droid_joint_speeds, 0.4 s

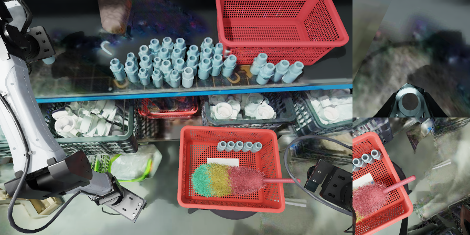R joints -12 77 98 -84 -6 -11, 276 -270 303, 48 0 -88, 0 -100 0, 98. L joints 52 88 116 -74 1 2, 229 519 368, 44 53 -72, 77 -64 0, 24. Camera 46 10 800, 37 20 -91, 47 -88 0

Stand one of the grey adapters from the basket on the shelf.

[0.00, 0.00, 0.00, 0.00, 0.00, 0.00, 0.00, 0.03, 0.07, -0.20, 0.18, -0.01, 0.00, 1.00]
